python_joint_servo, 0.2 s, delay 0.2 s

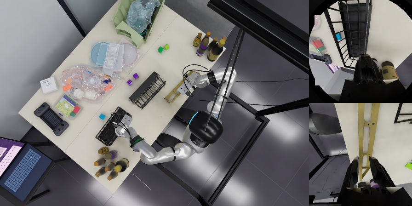R joints -83 -94 82 -43 33 54 51, 207 -203 84, 10 3 -99, 99 -8 10, 24. L joints -117 66 -125 19 -32 19 -62, 348 267 129, 21 14 -97, -97 -10 -22, 0. Camera 157 174 1410, 10 -12 -99, -78 -62 0
right.servo_j([-1.442, -1.634, 1.433, -0.744, 0.567, 0.948, 0.896])
right.gripper.move(0.024)
left.servo_j([-2.038, 1.154, -2.182, 0.327, -0.561, 0.326, -1.078])
left.gripper.move(0.000)

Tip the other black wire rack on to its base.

right.servo_j([-1.463, -1.551, 1.363, -0.476, 0.616, 0.756, 0.932])
right.gripper.move(0.000)
left.servo_j([-2.070, 1.300, -2.106, 0.077, -0.691, 0.388, -0.944])
